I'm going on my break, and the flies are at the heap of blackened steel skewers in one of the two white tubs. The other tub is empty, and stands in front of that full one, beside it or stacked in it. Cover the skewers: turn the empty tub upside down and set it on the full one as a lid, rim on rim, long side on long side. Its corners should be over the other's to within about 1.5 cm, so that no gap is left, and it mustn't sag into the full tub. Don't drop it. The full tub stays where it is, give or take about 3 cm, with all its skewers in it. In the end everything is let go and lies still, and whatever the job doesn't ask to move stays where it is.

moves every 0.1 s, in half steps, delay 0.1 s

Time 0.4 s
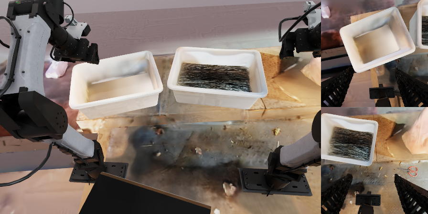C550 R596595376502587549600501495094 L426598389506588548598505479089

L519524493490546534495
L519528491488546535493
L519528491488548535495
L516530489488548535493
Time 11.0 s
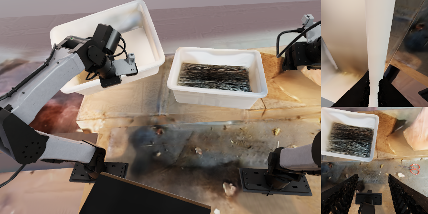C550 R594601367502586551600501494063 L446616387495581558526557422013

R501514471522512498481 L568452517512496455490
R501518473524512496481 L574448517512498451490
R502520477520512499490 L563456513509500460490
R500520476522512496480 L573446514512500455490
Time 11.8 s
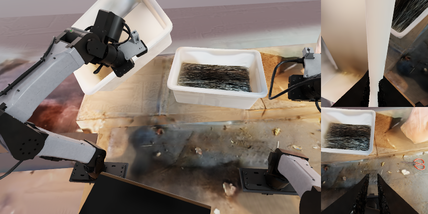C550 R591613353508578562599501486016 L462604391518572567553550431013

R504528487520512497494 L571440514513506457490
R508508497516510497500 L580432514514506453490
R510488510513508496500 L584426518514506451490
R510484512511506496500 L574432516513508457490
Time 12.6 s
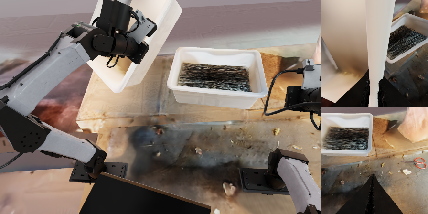C550 R591617351511573567598502481001 L479594395537558572573530438013

R505494503506502499500 L582414516520510452490
R502496502 L575418513519510458490
L582410514520510454490
L582404518520508452490
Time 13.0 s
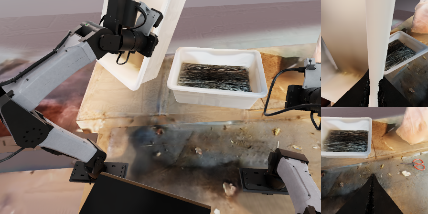C550 R592616351513571569598501480001 L489588397546549575579517441013

L569410514521508458490
L572404516522506453490
L574400516524506451490
L565406513523506457490
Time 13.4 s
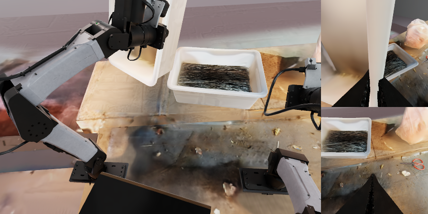C550 R592616351513571569598501480001 L498583400552537577582502443013

L569400514525508455490
L569394514524506451490
L557402510523506459490
L562396507525506455490
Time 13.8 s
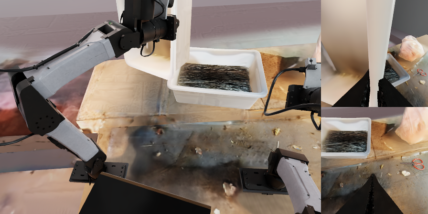C550 R592616351514571569598501479001 L509576405555523580583485447013

L566390507526506451490
L573384510526504443490
L576382507528506438490
L572386504526506439490
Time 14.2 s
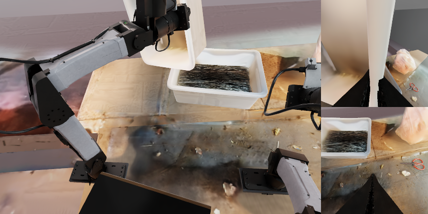C550 R592616351513571569598501480001 L518570408555510583581471450013

L565386501525506437490
L560390498525506437490
L556394494525506437490
L553404491523508437490
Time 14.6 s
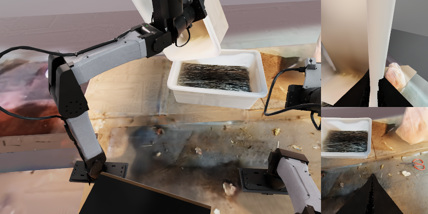C550 R592616351513571569598502480001 L528563412550492586573451453013

L551414487522510437490
L554426482520514438490
L553438480520516440490
L551450481518516442490
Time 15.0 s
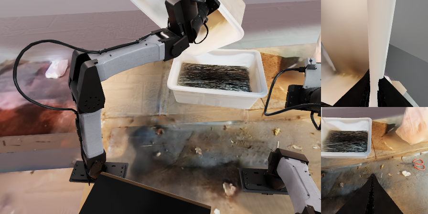C550 R592616351513571569598502480001 L535558415539476589558431456013

L549460481518518442490
L547472480517518444490
L547480480517520444490
L547490478515522449490
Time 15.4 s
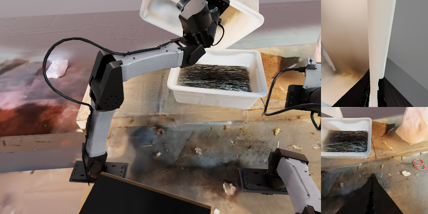C550 R592616351513571569598502480001 L541560418525466591536417458013

L547494478516524453490
L545490476518526464490
L543484476520526474490
L542478474521528482490
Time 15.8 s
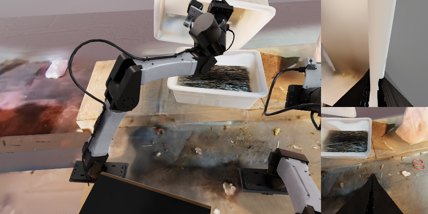C550 R592616351513571569598502480001 L543566419512462592514409461013

L542474474522528488490
L546474474523530492490
L552478473522532496490
L558480474522532498490
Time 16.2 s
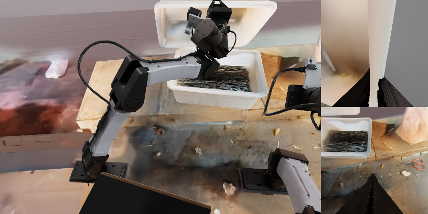C550 R592616351513571569598502480001 L542568419505461592503408461013

L563482475523532502490
L565482474523532504490
L563476475524534508490
L560470473524532512490
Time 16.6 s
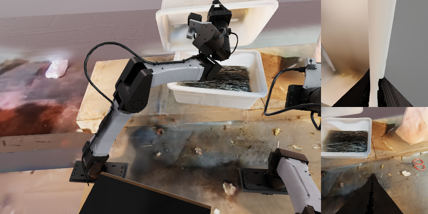C550 R592616351513571569598502480001 L542571419501462592496408462013

L558464474525532514490
L558462474525532514490
L560464473525534516490
L563466475525534518490
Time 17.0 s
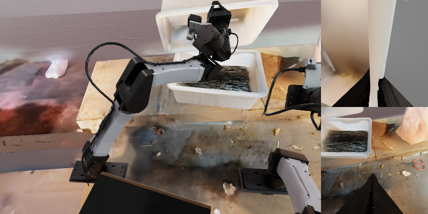C550 R592616351513571569598502480001 L542570419500462592495408462013

L563466475525534518490
L563466475525532518490
L559468476523532518490
L555472478521530517490
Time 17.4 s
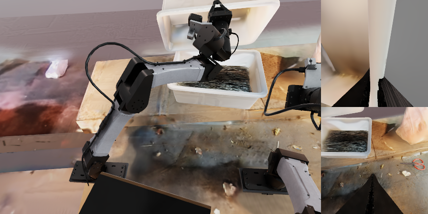C550 R592616351513571569598502480001 L543569419503460592495408460013

L549478481519526515490
L542480485517522513490
L534482486516520509490
L526482487514516508490
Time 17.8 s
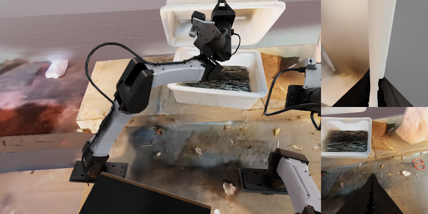C550 R592616351513571569598502480001 L547568417511457589496410457013

L518486489511512504490
L511488492509508503490
L503492495506504501490
L500494498
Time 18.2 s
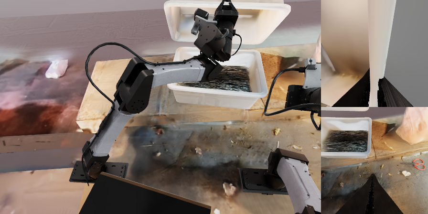C550 R592616351513571569598502480001 L550567416518453587496412453013

L496498501
L492498501
L492500501
L492500501
L492500501
L492500501
L492498501
L492500501
L494500501
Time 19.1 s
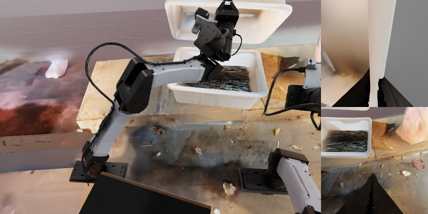C550 R592616351513571569598502480001 L550567416518453586496412453013

L494502503
L496502503
L496504503
L498504502
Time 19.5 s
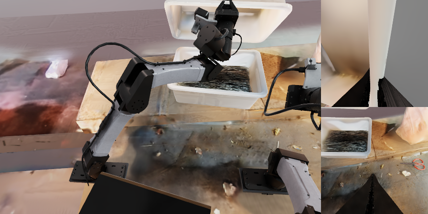C550 R592616351513571569598502480001 L550566416518452586495412452013

L500504502
L500504502
hold
hold
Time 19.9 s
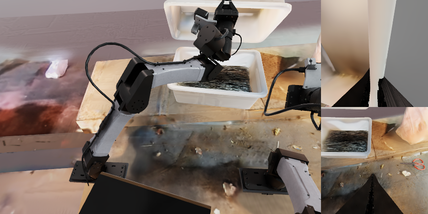C550 R592616351513571569598502480001 L550566416517452586495412452013

hold
L510524496
L515544493498500500490
L517562495
L523574494494500501490
L527572491494502503490
L523560490
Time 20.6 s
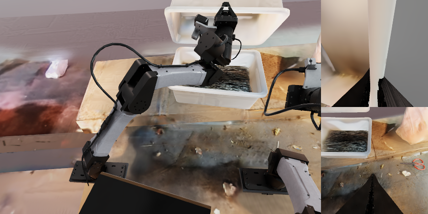C550 R592616351513571569598502480001 L550572416515453587494412453013

L514542487
L506530489
L502524489504502497490
L504526489
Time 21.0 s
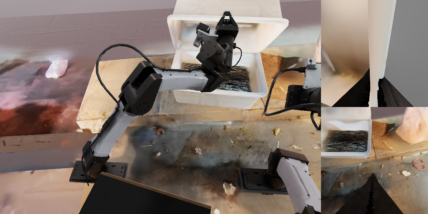C550 R592616351513571569598502480001 L552578415516454587495411454013

L506530489
L510536490
L513532492
L515526493
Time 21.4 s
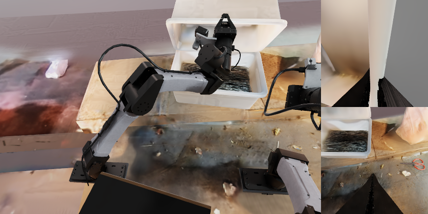C550 R592616351513571569598502480001 L550580414514452586493412452013

L515520493
L513518492
L513516492
L513518494
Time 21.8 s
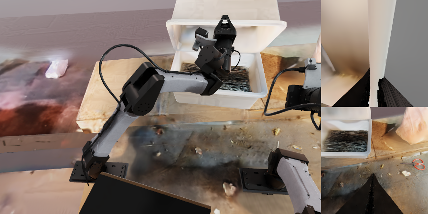C550 R592616351513571569598502480001 L550581414514452586493412452013

L513516494
L511514496
L510512500
L508512501
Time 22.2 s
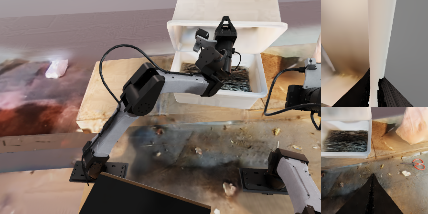C550 R592616351513571569598502480001 L551581413515452586493412452013

L509512503
L509512503
L509512503
L509512503
L507510503
L507510503
L507510503
